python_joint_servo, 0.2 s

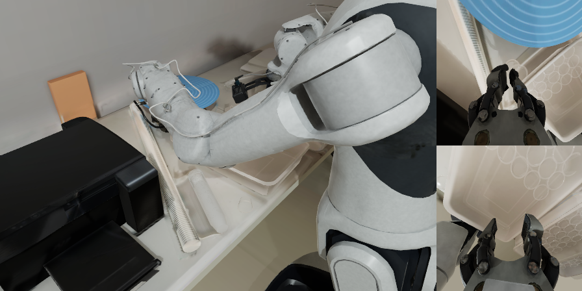R joints -9 -41 -3 -122 -15 36 72, 325 -115 133, 16 14 -98, 65 -76 -1, 54. L joints 32 -88 -55 -48 53 -16 -62, 591 27 93, 31 -42 -85, -62 -77 15, 2. Camera -93 616 664, 51 -62 -59, -78 -63 0
right.servo_j([-0.155, -0.721, -0.052, -2.136, -0.258, 0.624, 1.250])
right.gripper.move(0.054)
left.servo_j([0.562, -1.538, -0.963, -0.843, 0.922, -0.274, -1.088])
left.gripper.move(0.002)

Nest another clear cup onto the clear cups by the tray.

right.servo_j([-0.142, -0.820, -0.078, -2.123, -0.280, 0.603, 1.277])
left.servo_j([0.535, -1.572, -0.948, -0.732, 0.940, -0.298, -1.026])
left.gripper.move(0.000)
